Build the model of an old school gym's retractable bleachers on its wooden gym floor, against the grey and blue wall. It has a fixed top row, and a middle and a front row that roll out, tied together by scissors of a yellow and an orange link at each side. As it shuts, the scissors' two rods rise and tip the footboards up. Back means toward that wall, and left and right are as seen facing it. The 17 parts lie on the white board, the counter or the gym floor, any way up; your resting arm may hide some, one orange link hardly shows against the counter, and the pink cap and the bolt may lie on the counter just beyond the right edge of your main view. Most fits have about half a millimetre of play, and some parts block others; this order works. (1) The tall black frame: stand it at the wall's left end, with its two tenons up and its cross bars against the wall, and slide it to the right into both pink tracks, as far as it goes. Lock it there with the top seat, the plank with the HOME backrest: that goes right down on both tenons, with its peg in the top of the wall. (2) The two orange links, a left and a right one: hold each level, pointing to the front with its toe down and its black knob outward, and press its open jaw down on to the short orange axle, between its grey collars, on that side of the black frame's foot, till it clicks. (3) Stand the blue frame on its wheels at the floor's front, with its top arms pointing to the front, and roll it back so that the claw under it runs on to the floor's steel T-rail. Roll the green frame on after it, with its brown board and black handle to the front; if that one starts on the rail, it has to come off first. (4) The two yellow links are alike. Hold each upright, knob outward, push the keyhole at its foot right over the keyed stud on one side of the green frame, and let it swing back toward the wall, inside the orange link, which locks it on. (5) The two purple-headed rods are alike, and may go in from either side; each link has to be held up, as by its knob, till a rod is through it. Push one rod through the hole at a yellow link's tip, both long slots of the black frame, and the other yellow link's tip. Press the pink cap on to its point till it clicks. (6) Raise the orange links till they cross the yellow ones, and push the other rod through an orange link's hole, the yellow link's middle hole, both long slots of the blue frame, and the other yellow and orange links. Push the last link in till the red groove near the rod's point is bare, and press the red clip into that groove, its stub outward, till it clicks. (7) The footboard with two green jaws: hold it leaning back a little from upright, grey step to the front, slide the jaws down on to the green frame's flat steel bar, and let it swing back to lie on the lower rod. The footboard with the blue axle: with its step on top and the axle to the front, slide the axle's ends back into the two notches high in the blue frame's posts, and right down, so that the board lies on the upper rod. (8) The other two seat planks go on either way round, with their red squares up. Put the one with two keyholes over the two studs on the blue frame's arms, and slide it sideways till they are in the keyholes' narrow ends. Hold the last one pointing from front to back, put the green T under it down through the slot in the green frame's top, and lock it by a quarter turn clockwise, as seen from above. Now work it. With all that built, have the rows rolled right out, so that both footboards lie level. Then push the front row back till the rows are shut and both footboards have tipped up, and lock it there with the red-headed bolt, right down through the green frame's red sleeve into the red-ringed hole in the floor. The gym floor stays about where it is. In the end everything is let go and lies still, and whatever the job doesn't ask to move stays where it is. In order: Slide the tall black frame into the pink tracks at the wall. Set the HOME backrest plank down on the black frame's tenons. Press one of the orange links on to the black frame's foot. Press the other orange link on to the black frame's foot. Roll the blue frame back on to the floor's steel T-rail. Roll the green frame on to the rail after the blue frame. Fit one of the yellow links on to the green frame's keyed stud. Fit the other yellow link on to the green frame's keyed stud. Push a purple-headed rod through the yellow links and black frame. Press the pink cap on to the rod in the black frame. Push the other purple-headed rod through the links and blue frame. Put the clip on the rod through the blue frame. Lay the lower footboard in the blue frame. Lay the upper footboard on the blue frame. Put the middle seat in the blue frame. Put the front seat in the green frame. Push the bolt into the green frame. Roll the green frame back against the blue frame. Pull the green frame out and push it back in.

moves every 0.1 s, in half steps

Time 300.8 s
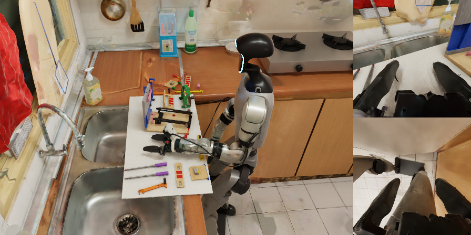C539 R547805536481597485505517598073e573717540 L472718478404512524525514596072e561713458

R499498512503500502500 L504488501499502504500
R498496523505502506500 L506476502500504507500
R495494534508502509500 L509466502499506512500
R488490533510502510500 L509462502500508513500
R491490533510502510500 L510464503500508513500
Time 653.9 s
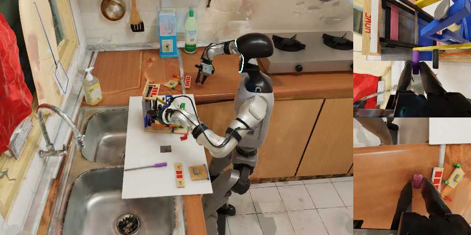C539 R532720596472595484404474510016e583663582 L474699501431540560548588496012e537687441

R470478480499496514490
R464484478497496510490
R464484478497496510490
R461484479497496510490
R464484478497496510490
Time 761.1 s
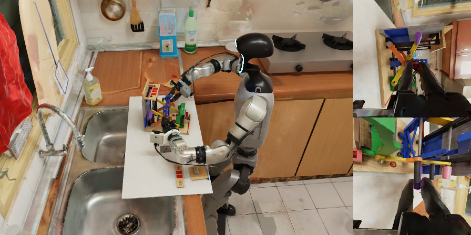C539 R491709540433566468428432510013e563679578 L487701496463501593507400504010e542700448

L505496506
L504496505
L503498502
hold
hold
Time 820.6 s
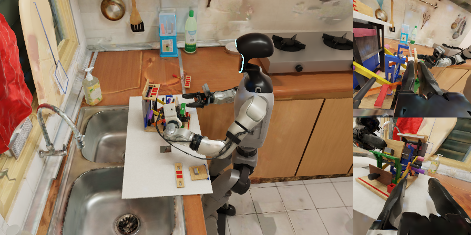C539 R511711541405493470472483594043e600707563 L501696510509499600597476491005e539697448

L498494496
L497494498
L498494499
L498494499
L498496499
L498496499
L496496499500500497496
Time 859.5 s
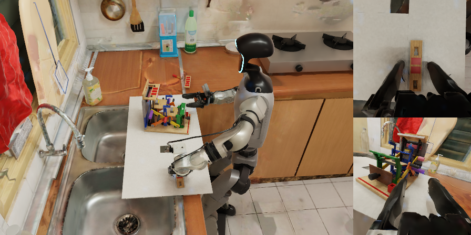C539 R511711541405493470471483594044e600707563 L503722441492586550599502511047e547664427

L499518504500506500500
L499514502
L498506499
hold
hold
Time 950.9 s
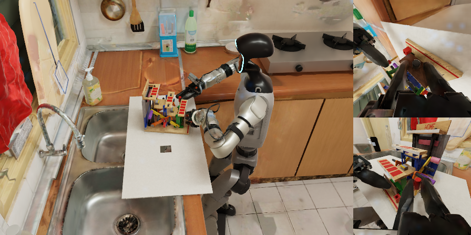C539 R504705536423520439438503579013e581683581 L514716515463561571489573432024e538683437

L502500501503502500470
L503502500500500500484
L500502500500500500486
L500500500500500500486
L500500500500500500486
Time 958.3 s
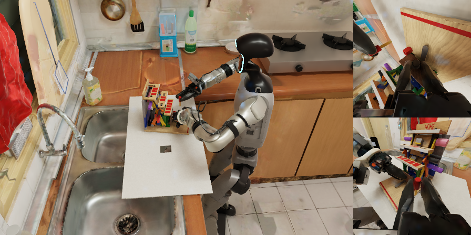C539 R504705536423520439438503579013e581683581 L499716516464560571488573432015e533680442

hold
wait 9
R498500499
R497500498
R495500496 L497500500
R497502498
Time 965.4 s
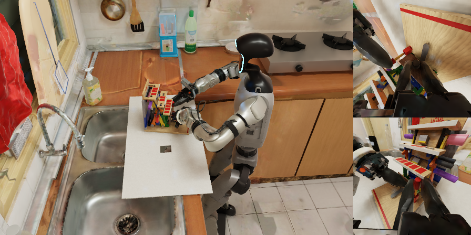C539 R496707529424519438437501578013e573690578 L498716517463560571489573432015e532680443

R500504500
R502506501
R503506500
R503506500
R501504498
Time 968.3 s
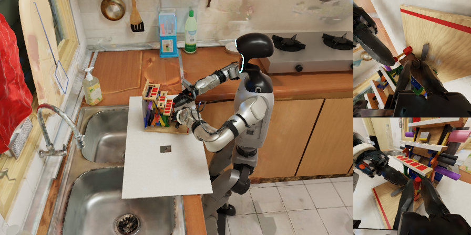C539 R497709529424518438437501577013e573691577 L498716517464560571489573432015e533680442

R501506498
R500508500
R500510500
R500510500
R500510500
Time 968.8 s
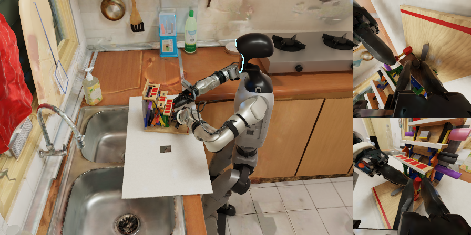C539 R497709529424518437437501577013e573692577 L498716517464560571489573432015e533680442

R498508499
R500510500
R501510498
R501510498
R498510499
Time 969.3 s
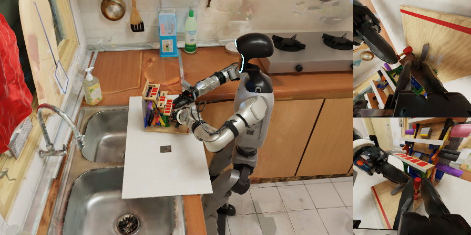C539 R497711529424518438437501577013e573692577 L498716517464560571489573433015e533680442

R498508499
R501508498
R501506498
R500508500
R498508499
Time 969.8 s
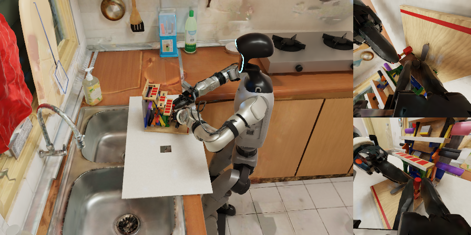C539 R497711529424518438437501577013e573693577 L498716517464560571489573433015e533680442

R501510498
R501510498
R501510498
R498508499
R500508500
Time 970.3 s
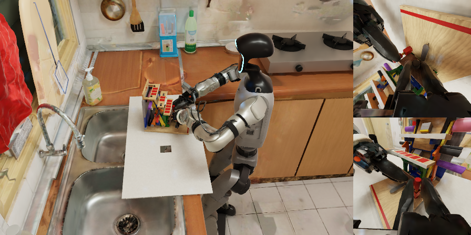C539 R497712529424518438437501577013e573693576 L498716517464560571489573433015e533680442

R501508498
R501508498
R501510498
R500510497
R500510497
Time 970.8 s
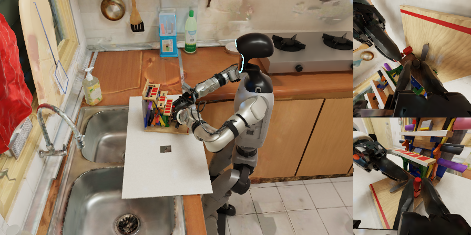C539 R497713529424518438437501578013e573694576 L498716517464560571489573433015e533680442

R501510498
R500508500
R501508498
R501508498
R501508498
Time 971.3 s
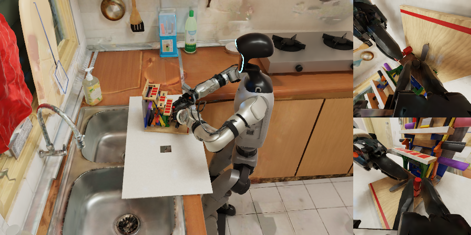C539 R497714529424518438437501577013e573694576 L498716517464560571489573433015e533680442

R501508498
R500506500
R501506498
R501506498
R501504498
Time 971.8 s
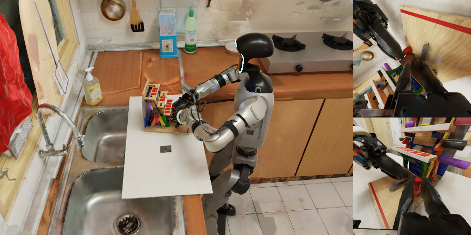C539 R497715529424518438437501577013e573695576 L498716517464560571489573433015e533680442

hold
hold
R500502500500500500514 L500500500500498500514
R500502500500500500512 L500500500500500500514
R500500500500500500509 L500500500500500500511
hold
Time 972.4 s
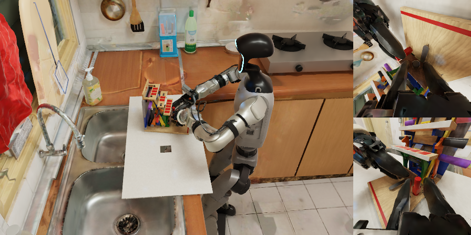C539 R497715529424518438437501578023e574695576 L499716517464560571489573433028e533680442

hold
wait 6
R510498507 L503492492
R518496513 L506486485
R524494518 L512480481
R518494513 L514488488
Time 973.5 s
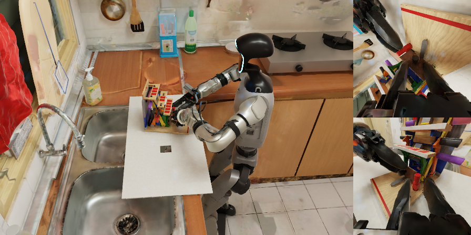C539 R500715531424519438437500578023e576693577 L499713514462560571488573432028e534678440

R518492513 L517488488
R520492517 L518488483
R524492521 L520484477
R522492517 L519486482
R516482512496496502500 L511490478498498496500
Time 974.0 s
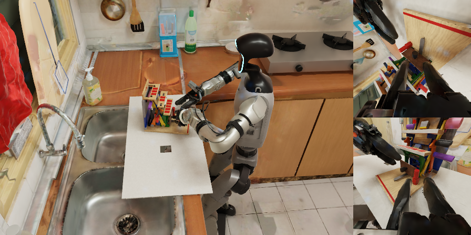C539 R505714535424519438437500577023e580690579 L501710510462560571488573432028e537675436

R510476510495490504500 L505494474496492495500
R507470510494488505500 L501498468496488495500
R508472513494490505500 L501498468498488493500
R505472516495490504500 L499498467498488493500
R505474516495490504500 L499498467498488493500
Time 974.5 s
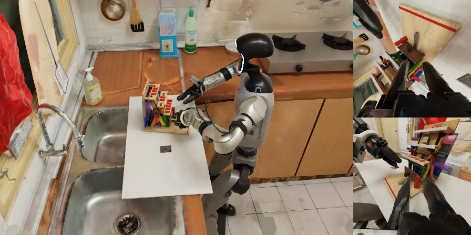C539 R507708536430513430429501571023e582687580 L500708503458562566496571430028e540672432

R502482514496494502500 L500500477498490496500
R505478514496494505500 L499496482500490497500
R508474513498492506500 L499492482500488497500
R510472517497490508500 L497490478500486497500
R509474514496492505500 L498490479500486497500
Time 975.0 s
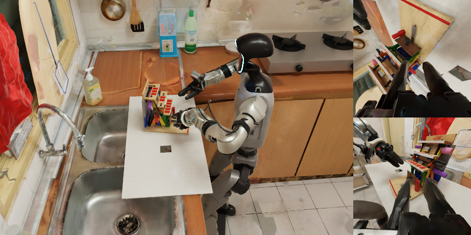C539 R509703537435509424424500565023e582684581 L499706499453563562502571430028e542670430

R508476516496494505500 L497494480500486497500
R506478515499494504500 L499494482500488497500
R506480512496494505500 L499496484500490497500
R503488512 L500498487500492497500
R500492510 L497502488500492497500
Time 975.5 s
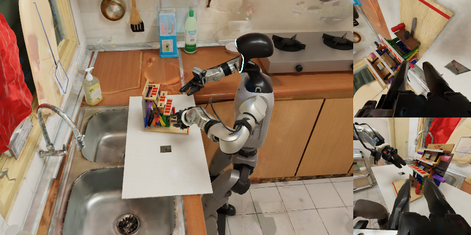C539 R510698538440505421420498561023e583683581 L498703496448562559507571430028e544668429

R497498510 L494504485497492498500
R497500508 L493504482497492498500
R498500509 L492504484497492498500
R497500508 L492502484498492499500
R497500508 L494504485498492499500
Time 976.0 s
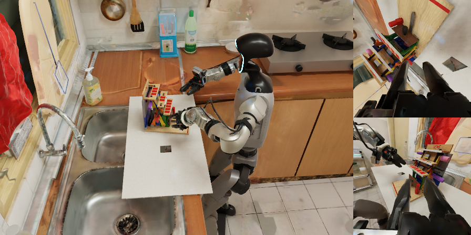C539 R510698539439505421421498561023e583682581 L497703494446563556510571430028e544668429

R498500506 L495504486498492499500
R499500502 L494504488498492499500
L496504489498494499500
L496504489
L498504489498496499500
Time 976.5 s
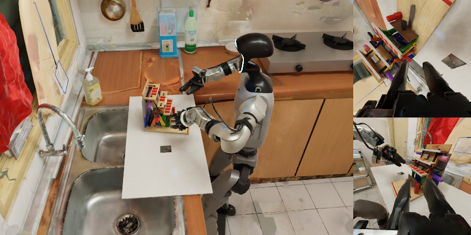C539 R510698540439505421421499561023e583682581 L495702492443562554512571430028e545667429

L498506489
L497506490498494499500
L496504492
L497506490
L500506493500496497500
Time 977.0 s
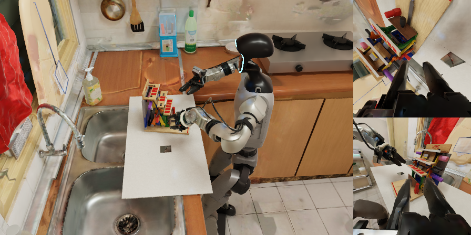C539 R510698540439505421421499561023e583682581 L494702491442562552514571431028e545667428

L499506492
L497504490
L497506490497496498500
L497504490
L497506490
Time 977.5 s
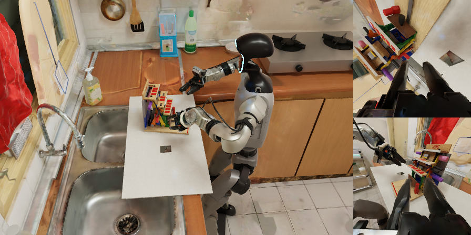C539 R510698540439505421421499561023e583682581 L494702490441563551515570430028e545667428

L498504493
L499504494
L499504494
L499504494
L501504496
L500504497
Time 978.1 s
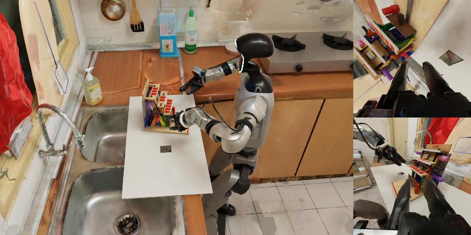C539 R510698540439505421421499561023e583682581 L494702490441563550515570430028e545667428

L500502497
hold
hold
hold
R489498502503498502482
R476496505505498504482
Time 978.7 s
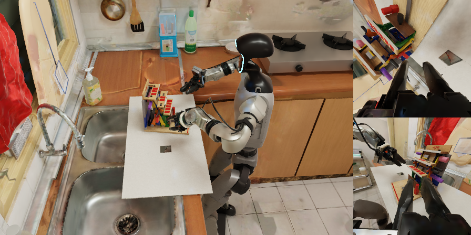C539 R509697539439505421421497561008e582683581 L494703489441563550516570430028e545667428

R468496509505498504492
R469500512506500502500
R467500511505500504500
R466500512505500504500
R466498512505500504500
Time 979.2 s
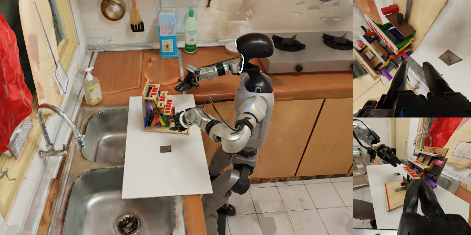C539 R502696540441505420420492559002e576685580 L494703489441563550516570430028e545667428

R474500511
R475498506504500501500
R473494502503498500500
R470490500503498500500
R473494500504498498500
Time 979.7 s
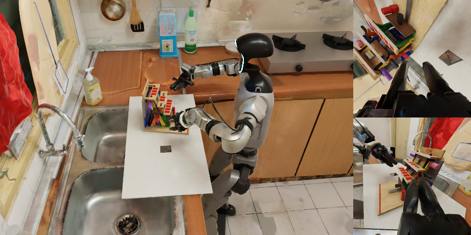C539 R496694541442507419419490557002e570686579 L494703489441563550516570430028e545667428

R476496499
R477496500503498500500
R479494502
R480494500503498500500
R483494500
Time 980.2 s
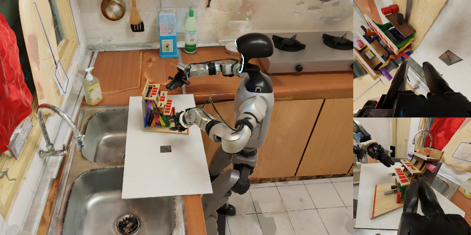C539 R492693540443508418418489556002e566686577 L494703489441563550516570430028e545667428

R484494501
R484496501502500501500
R486494499
R487494500
R491494498
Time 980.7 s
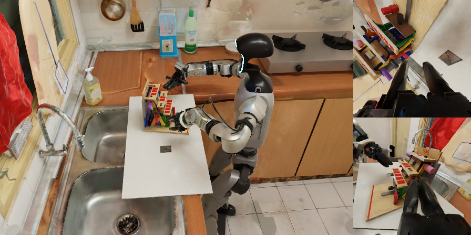C539 R489693540444509418417488555002e563686576 L494703489441563550516570430028e545667428

R492496494
R493496492
R493496492
R494494495
R494494495
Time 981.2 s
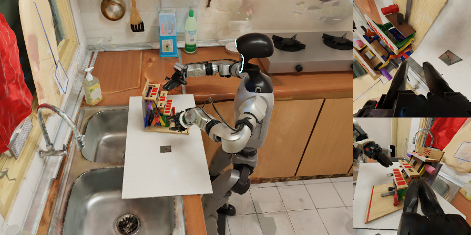C539 R489693539444510417417489555002e562686575 L494703489441563550516570430028e545667428

R494494495
R493494492
R493494492
R493494492
R495494494
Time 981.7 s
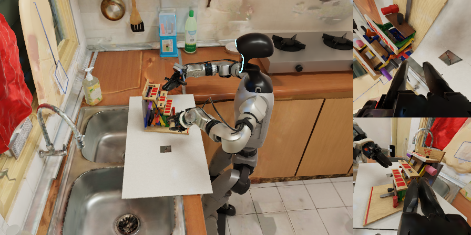C539 R488693537444510417417489555002e562686575 L494703489441563550516570430028e545667428

R495494494
R495494494
R494494491
R494492491
R495492494
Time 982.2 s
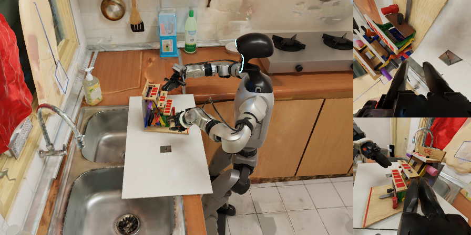C539 R487693537444510418417489555002e561686575 L494703489441563550516570430028e545667428

R498492496
R497494498
R497494498
R498494499
R498496499
R498496499
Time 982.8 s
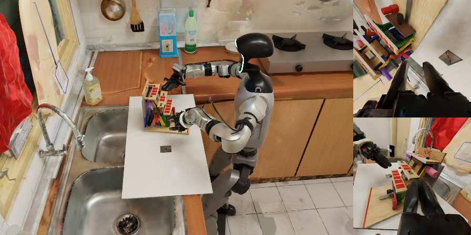C539 R487693536444509418417488555002e561686575 L494703489441563550516570430028e545667428

hold
hold
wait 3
R501500496
R499500494
R500500493
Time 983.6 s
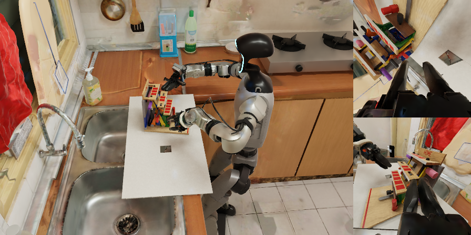C539 R487692536444509418417488555002e561686574 L494703489441563550516570430028e545667428

R499500494
R499500494
R499502494
R499500494
R501500496
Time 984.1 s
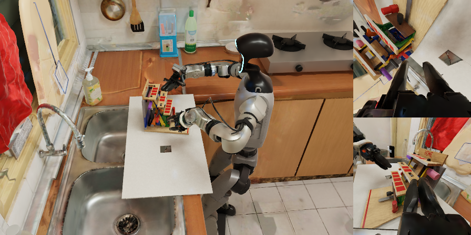C539 R487692535444509418417488555002e560686574 L494703489441563550516570430028e545667428

R501502496
R501502496
hold
R501502496
R501502496
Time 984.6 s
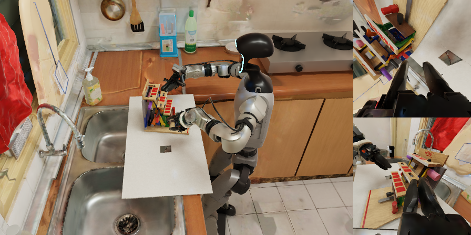C539 R487692534444509418417488555002e560686574 L494703489441563550516570430028e545667428

R499502494
R501502496
R501502496
R501502496
R500500500
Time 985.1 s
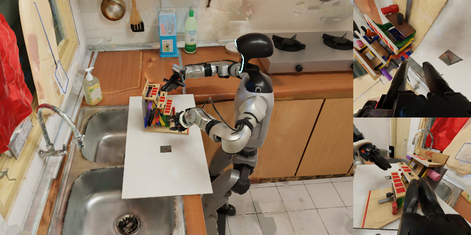C539 R486692534444509418418488555002e560686574 L494703489441563550516570430028e545667428

hold
hold
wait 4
R500500503
hold
hold
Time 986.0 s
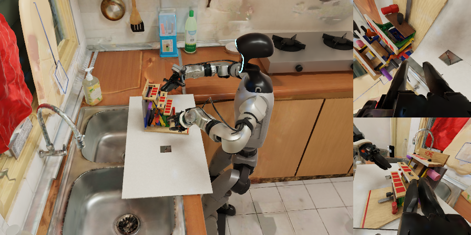C539 R486692534444509418417488555002e560686574 L494703489441563550516570430028e545667428

hold
R500498503
R499500504
R499500504
R499500504
R500498503
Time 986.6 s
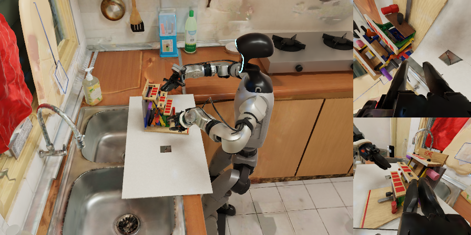C539 R486692534444509418417488555002e560686574 L494703489441563550516570430028e545667428

R502500504
R501500506
R501500506
R500502507
R501500508
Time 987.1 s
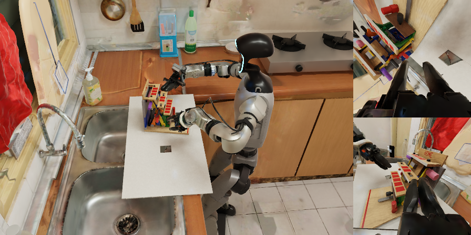C539 R486692535444509418417488555002e560686574 L494703489441563550516570430028e545667428

R500500510
R501500508
R501502508
R501500508
R500502507
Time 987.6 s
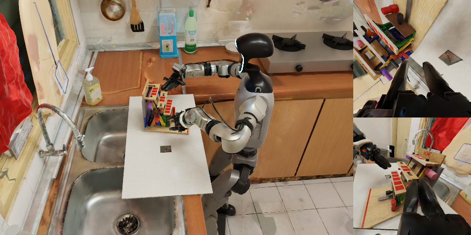C539 R487692536444509418417487555002e560686574 L494703489441563550516570430028e545667428

R501502506
R499502504
hold
hold
hold
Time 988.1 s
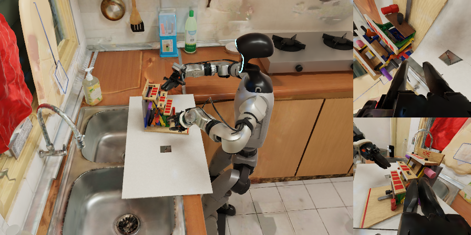C539 R487692536444509418417488555002e560686574 L494703489441563550516570430028e545667428

hold
R505500504 L504500505502502501500
R508500506 L508498509
R511498506 L510498513504504501500
R510494503 L512496514504508501500
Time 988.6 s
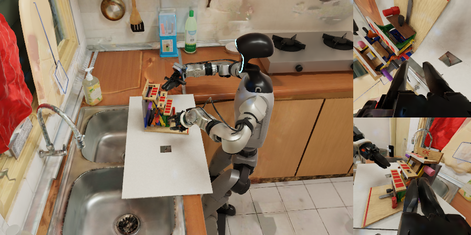C539 R487692538443509418418488556002e562686575 L494703490441563551516570431028e545667428

R510494503 L510496513503508502500
R509496504 L509496512503508502500
R508496503 L509498512503506502500
R508496503 L507496510
R506498502 L507496510502504501500
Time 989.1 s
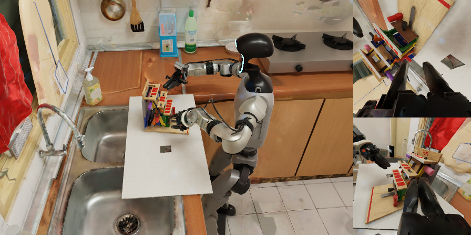C539 R489692539443509418418488556002e563686576 L496702492443561554512572432028e546667428

R506498502 L506498509
R506498502 L506498509502504501500
R506498502 L506496509
R507496500 L506496509502506501500
R504496501 L506496509503506502500
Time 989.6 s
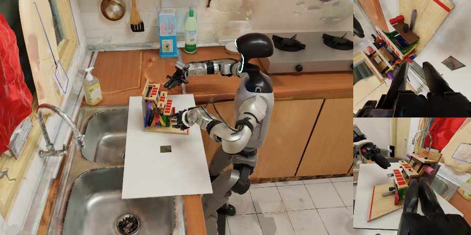C539 R490692540443509418418488555002e564685577 L497702493444561556511573432028e546667428

R504498501 L506496509503506502500
R504498501 L504498505
R506498502499502502500 L504498505
R506498502 L505498506502504501500
R506496502 L505498506
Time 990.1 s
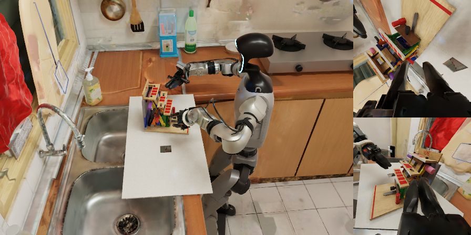C539 R491692540443509418418488556002e565685577 L498702494445560558509573433028e546667428

R503496502 L506498509
R503496502 L505498506502504501500
L504498505
L502498504
hold
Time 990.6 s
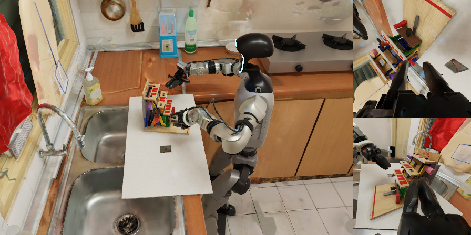C539 R492691540443508418418488556002e566685577 L498702495446559559508574433028e545667428

hold
R504512498500502497524 L503502512502506501500
R508522496501506496524 L506506522502510501500
R511528496502508494514 L508510529502512501500
R513530492502506494500 L508514529500512500500
